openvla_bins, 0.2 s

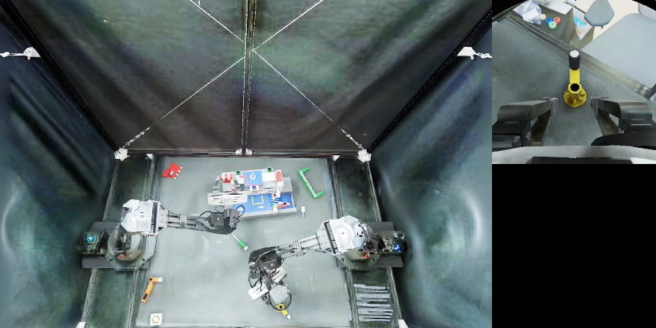R 115 508 1048, 40 82 40, -81 52 -27, 39. L -80 54 1129, -10 -76 64, 99 -6 8, 48. Camera 1219, 3 -43 -90

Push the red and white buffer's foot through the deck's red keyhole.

128 128 128 128 128 128 167 128 128 128 128 128 128 252
